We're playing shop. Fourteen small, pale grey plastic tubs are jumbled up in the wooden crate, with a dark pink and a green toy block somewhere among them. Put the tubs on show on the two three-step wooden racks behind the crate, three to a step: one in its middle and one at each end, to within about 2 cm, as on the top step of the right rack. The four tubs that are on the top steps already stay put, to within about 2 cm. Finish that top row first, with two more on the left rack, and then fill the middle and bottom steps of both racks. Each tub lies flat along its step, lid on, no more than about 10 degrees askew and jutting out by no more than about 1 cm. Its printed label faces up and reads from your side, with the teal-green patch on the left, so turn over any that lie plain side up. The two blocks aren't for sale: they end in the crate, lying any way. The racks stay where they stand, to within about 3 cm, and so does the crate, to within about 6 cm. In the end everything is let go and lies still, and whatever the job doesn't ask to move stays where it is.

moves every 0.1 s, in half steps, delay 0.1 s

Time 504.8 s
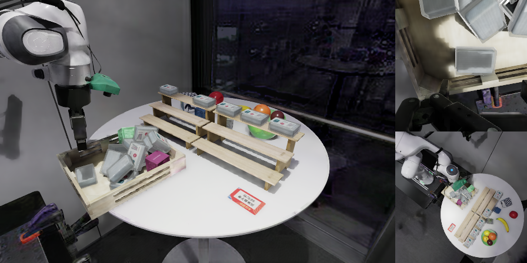C529 R416586378490599494549500413083e375456293

R494502494
R496502496
hold
hold
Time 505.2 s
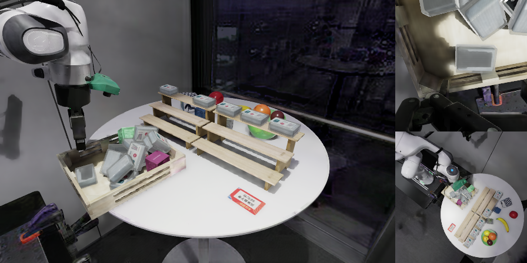C529 R415586377488599493549500413083e375456293

hold
hold
R504500510499514499500
R507498518496526499500
R510496530487554499500
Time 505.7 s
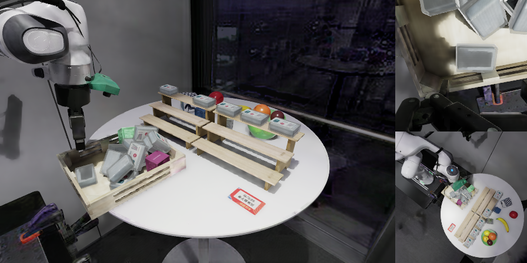C529 R415585378488599494546500411083e375456293

R515496536479576499500
R518498542465598502500
R522504546453610505500
R524510548445616505500
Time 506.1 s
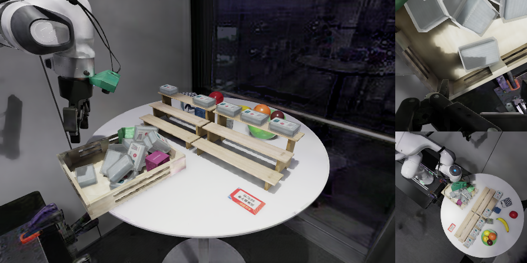C529 R415582381484598490512492401083e376456297

R526514550439618503500
R526518550440620493500
R526518550440622484500
R524516548451622470500
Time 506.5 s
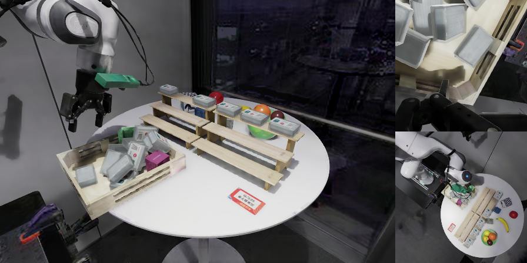C529 R417580386473594477456467417083e383457311

R522512543461622457500
R522508538478618445500
R525504532490614435500
R529504528503608428500
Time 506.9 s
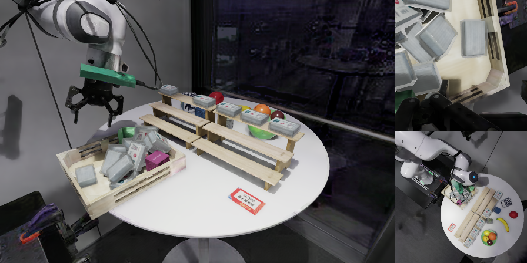C529 R419581394475594476412467466083e386458317

R523500519513604426500
R517498511523600430500
R514496508528598433500
R516496507531592441500
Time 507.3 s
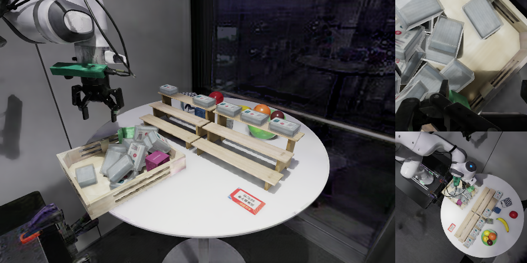C529 R422581400497599487402499518083e381457313

R519496507532588447500
R521502504528574460500
R524506504522562468500
R524518501517540480500
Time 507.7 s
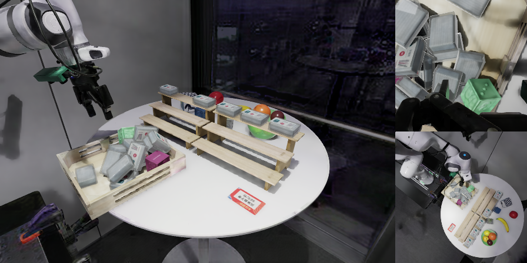C529 R422580403516599497421515559083e376456307

R525526500511524486500
R520524497508510489500
R516522498505504491500
R510520501504502493500
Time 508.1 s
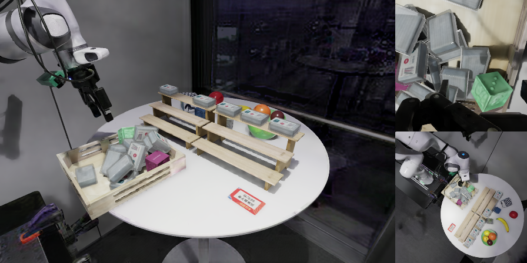C529 R425581403521598499430516569083e375456307

R507516504504502493500
R507516504504502493500
R507516504503500491500
R504516501503500494500
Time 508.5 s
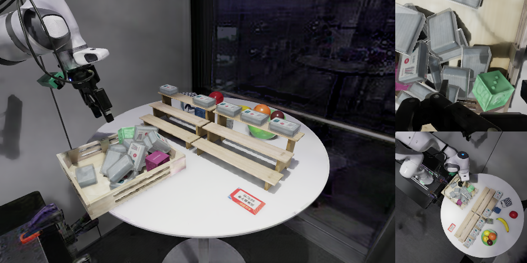C529 R425581403523597500431517570083e375456308

R503514500
R501508501
R504502501
hold
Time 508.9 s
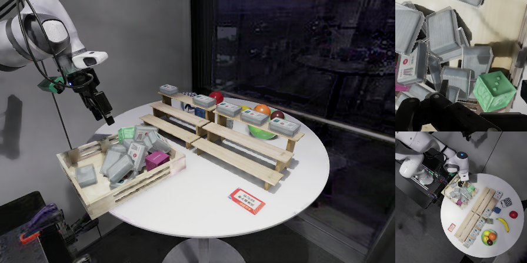C529 R425583403524597500431517570083e375456308

hold
R500496503
R500496503
R500498503
R500498503
R500498503
R500496503
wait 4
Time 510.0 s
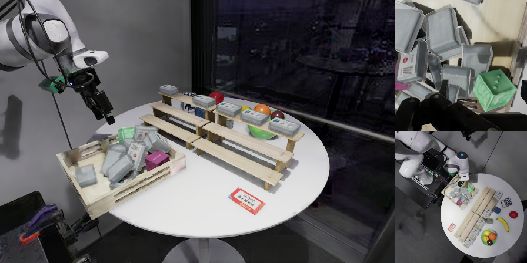C529 R426583403524597501431517570083e375456308

hold
R510498487496502504500
R521498476496504507500
R543494455492512520500
R558490440491518533500
R569484428485528547500
R574482426483532555500
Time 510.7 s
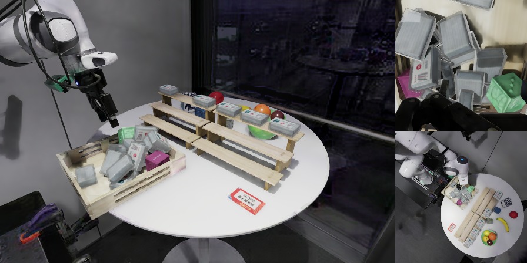C529 R432583397516599495435514575083e377456308

R571482429478536560500
R568488438477536564500
R564494448476534560500
R559500456478530557500
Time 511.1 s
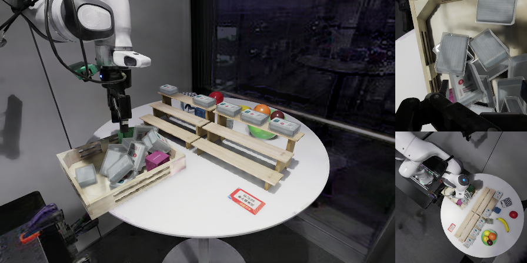C529 R445578381485597481450509586083e386458312

R546506469482522547500
R535508478488518538500
R513516490495510526500
R493520499500504520500
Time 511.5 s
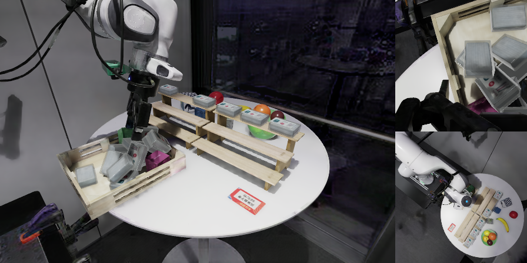C529 R453579375468591474458511590083e395460319

R482512505506500514500
R478502509507500513500
R480494509507500510500
R482494510507500510500
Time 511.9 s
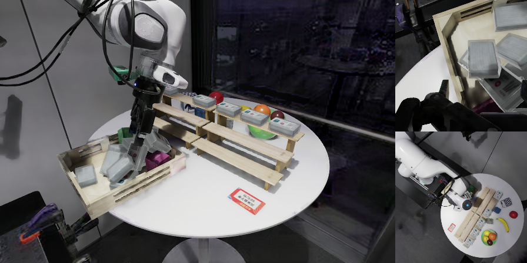C529 R453582374465590473459512591083e399462322

R482494510507500510500
R482494510507500510500
R485494507506500508500
R492494503504500504500
R497494500
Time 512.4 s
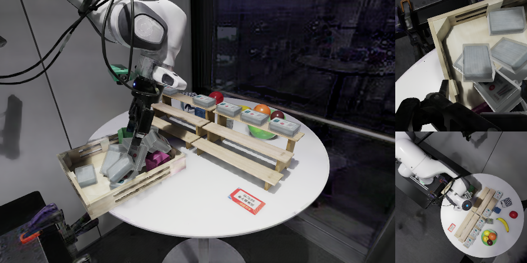C529 R451582375462589475459508591083e399462322

R499496499
R499496499
R499496499
R499496499
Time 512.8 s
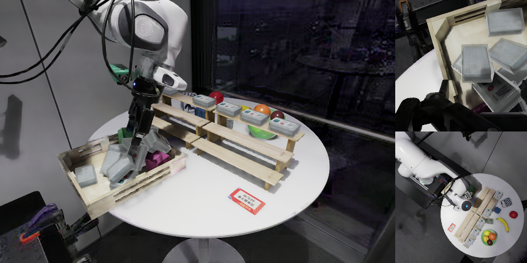C529 R451582375462589476459507591083e399462322

R499496499
R499496499
hold
hold
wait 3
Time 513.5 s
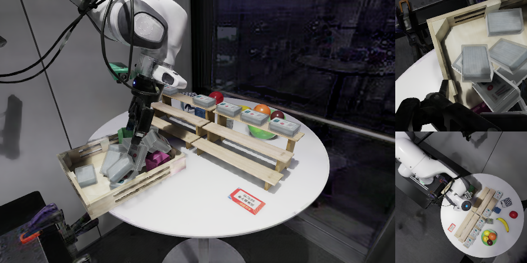C529 R451581375462589476459507591083e398461321

hold
R486512492503498494486
R474522486507498487486
R463534481514496474487
R457540475520496461500
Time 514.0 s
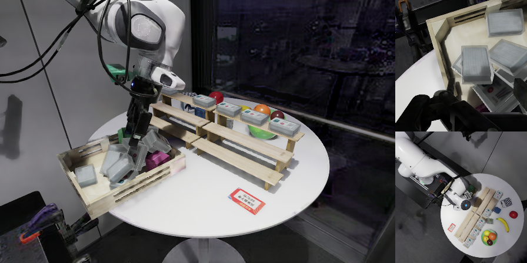C529 R450583375464591478459506591069e396460319

R458544474520496459500
R466542472516496460500
R477538475509496470500
R490534482504498479500
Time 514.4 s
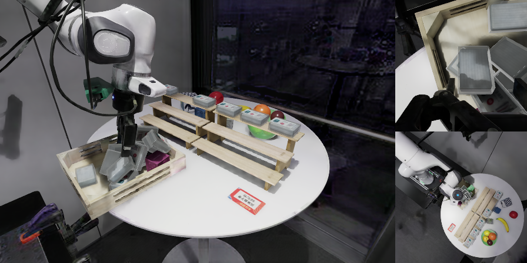C529 R444589372478596486458503591069e389458313

R498534487501500484500
R506534494500500489500
R507534496498500490500
R506536497497500492500
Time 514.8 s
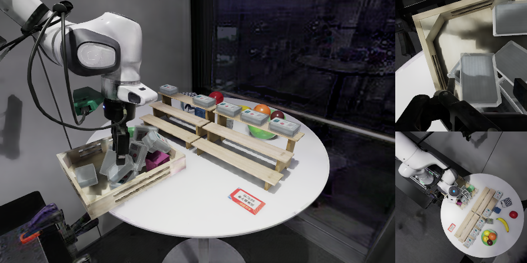C529 R442594370482598489458503591069e386457310

R507538498497500492500
R508540500497498492500
R509536503496498493500
R510530504496498493500
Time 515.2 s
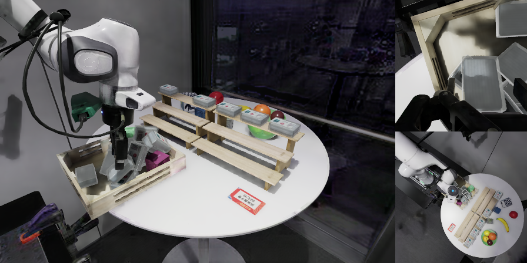C529 R441597369482598489458503591069e386457310

R513522507496498493500
R513518507496498493500
R513516507497498494500
R513516507497498494500
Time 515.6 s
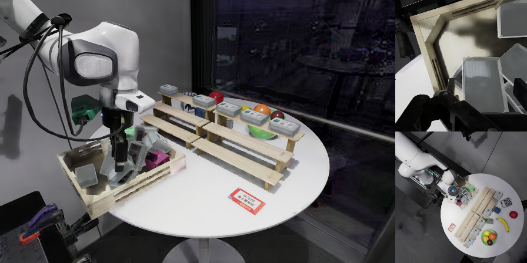C529 R441598369483598489458503591069e387457311

R510516507497500494500
R509512505
R506508503
R507502501
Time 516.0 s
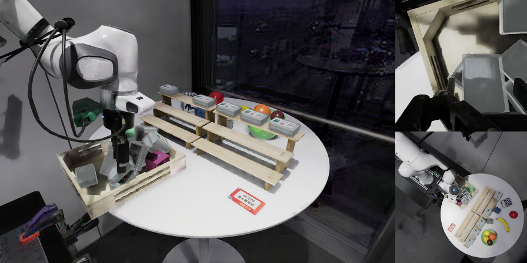C529 R442600370485598487457505590069e388458313

R507496501
R507494501
R506494500
R503496497
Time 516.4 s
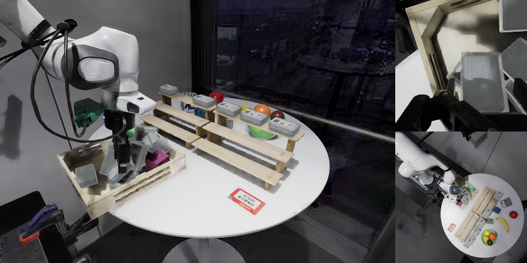C529 R443600370486598488458505590069e388458313

R499498496
R497498497
R497498497
R497498497
R497498497
R497498497499498501460
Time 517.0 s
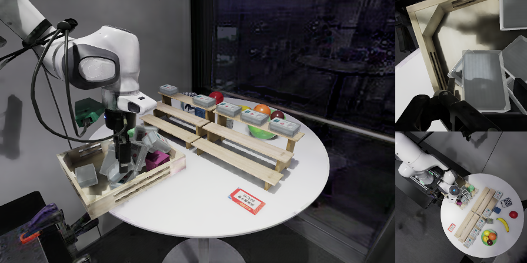C529 R443600370486598488458505591069e389458313

R497498497499500501460
R499498499500500500460
R500498500500500500460
R500498500500500500460
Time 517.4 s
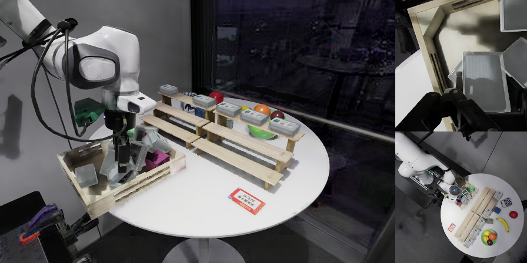C529 R443600370485598487458505590052e388458313

R500498500500500500460
R500498500500500500460
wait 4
R496482496
R493464493
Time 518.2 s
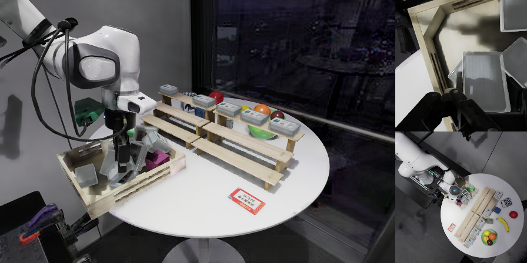C529 R443600370485598487458506590051e388458313

R494428494
R497396497
R499382499
R499382499
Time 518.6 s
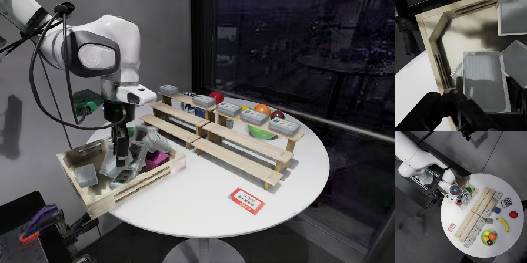C529 R443590370484598486457506590051e384457309

R499408499
R497434500
R497464500
R497484500
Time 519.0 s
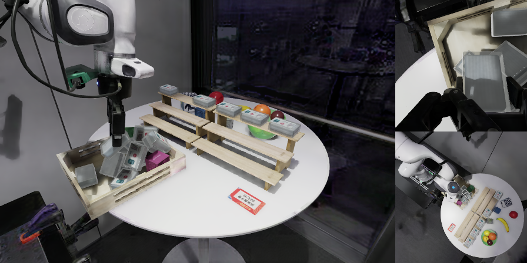C529 R443578370485598487457506590051e379456303

R497496500
R497498500
R497498500
R497498500
R497498500
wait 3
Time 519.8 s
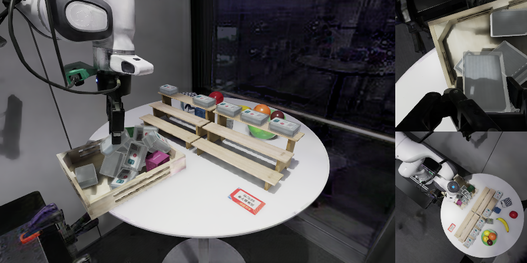C529 R443577370485598487458506590051e378456302

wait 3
R497500497
R497502497
R497502497
R497502497
hold
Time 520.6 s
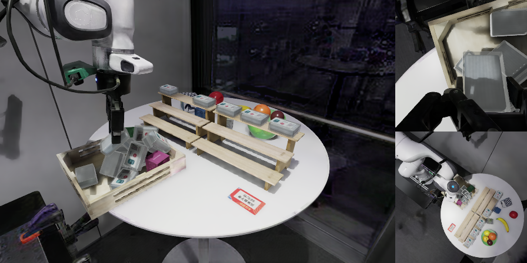C529 R443577370485598487458506590051e378456302

hold
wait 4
R517502494501496501490
R535504487501492501490
R569504472500478508490
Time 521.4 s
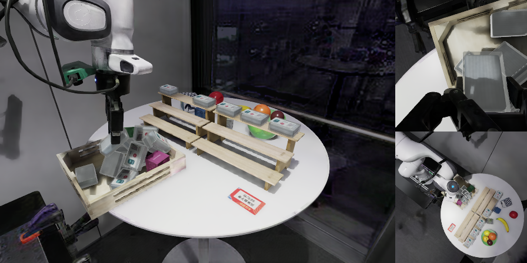C529 R443577369485598487457506590051e378456302

R600506460499464516490
R625510454495452531490
R639516454490444545490
R649528460500436550490
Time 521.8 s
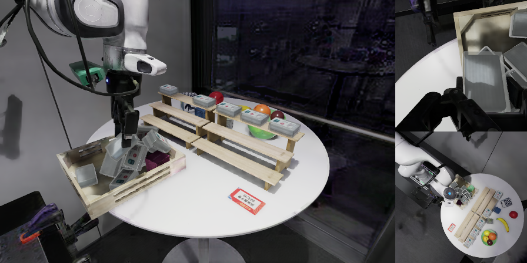C529 R452575362481597485443502582051e382456303

R655540466511430549490
R644550475535434530490
R626550482554442516490
R602544490569452497490
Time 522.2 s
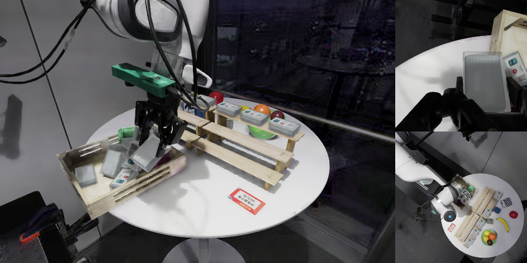C529 R474579354469594485418481555051e398459313

R585536493577460483490
R568532493577468472490
R554534491574474466490
R539534488566480466490
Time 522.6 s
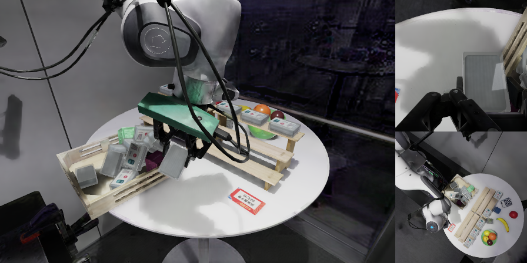C529 R485583353476596513409473532051e401460312

R534532488560482466490
R531532488553486468490
R534532488548488471490
R534536485541490472490
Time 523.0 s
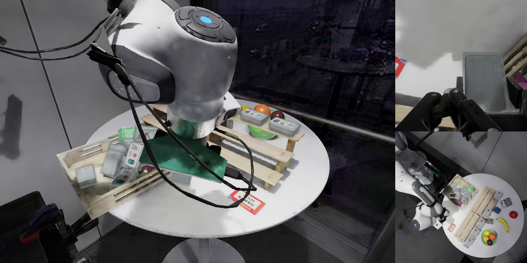C529 R489586352488590542403480515051e401460309

R536542485536490474490
R539552485532492475490
R539560485529492478490
R536566485527492481490
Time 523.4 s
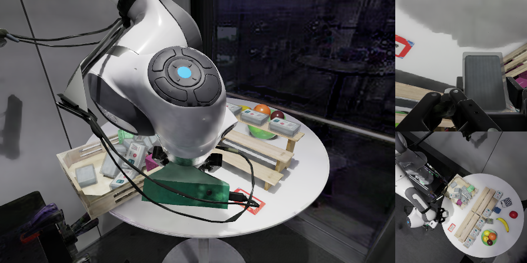C529 R492589351497580560401492506051e404461308

R535568487525492485490
R534566488521494487490
R538564489518496490490
R538562492511498491490
